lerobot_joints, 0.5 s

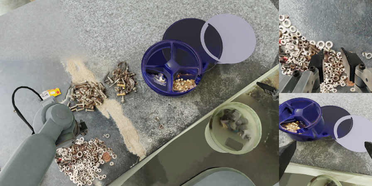R joints -115 79 73 135 18 -31 -41, 295 -331 245, 77 20 -60, 25 -97 0, 100. L joints -9 -40 75 -90 -137 36 -49, 434 255 52, 0 -1 -100, 0 -100 1, 25. Camera 217 141 1009, 25 -14 -96, -48 -88 0
{"right_j1.pos": -115.3, "right_j2.pos": 78.5, "right_j3.pos": 73.1, "right_j4.pos": 134.6, "right_j5.pos": 18.1, "right_j6.pos": -30.8, "right_j7.pos": -40.7, "right_grip.pos": 100, "left_j1.pos": -8.9, "left_j2.pos": -39.7, "left_j3.pos": 74.9, "left_j4.pos": -90.4, "left_j5.pos": -136.5, "left_j6.pos": 36.5, "left_j7.pos": -48.8, "left_grip.pos": 25}

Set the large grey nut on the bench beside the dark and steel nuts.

{"right_j1.pos": -115.3, "right_j2.pos": 78.5, "right_j3.pos": 73.1, "right_j4.pos": 134.6, "right_j5.pos": 18.1, "right_j6.pos": -30.8, "right_j7.pos": -40.7, "right_grip.pos": 100, "left_j1.pos": -14.1, "left_j2.pos": -36.6, "left_j3.pos": 81.9, "left_j4.pos": -84.0, "left_j5.pos": -131.6, "left_j6.pos": 41.4, "left_j7.pos": -37.4, "left_grip.pos": 25}
